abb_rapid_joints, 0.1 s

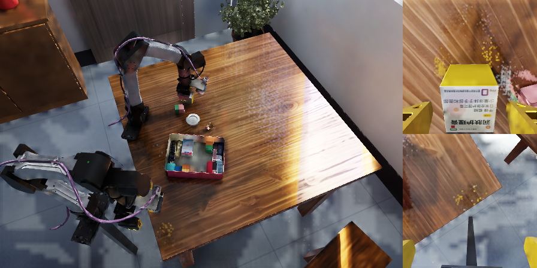R joints 3 74 86 -82 0 0, 255 -215 262, 34 2 -94, 6 -100 0, 93. L joints 47 96 59 -50 2 46, 202 434 48, 6 0 -100, 1 -100 0, 63. Camera 495 -430 1084, -14 53 -84, 97 24 -1
T_ROB_R: MoveAbsJ [3.3,74.0,85.9,-82.1,0.0,-0.1], vmax, fine, tool0;
T_ROB_R: g_MoveTo 92.6;
T_ROB_L: MoveAbsJ [46.7,96.0,58.7,-50.5,2.3,46.1], vmax, fine, tool0;
T_ROB_L: g_MoveTo 63.4;

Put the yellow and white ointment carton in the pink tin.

T_ROB_R: MoveAbsJ [3.3,74.0,85.9,-82.0,0.0,-0.1], vmax, fine, tool0;
T_ROB_R: g_MoveTo 93.0;
T_ROB_L: MoveAbsJ [46.7,96.1,58.8,-50.6,2.3,46.0], vmax, fine, tool0;
T_ROB_L: g_MoveTo 57.5;
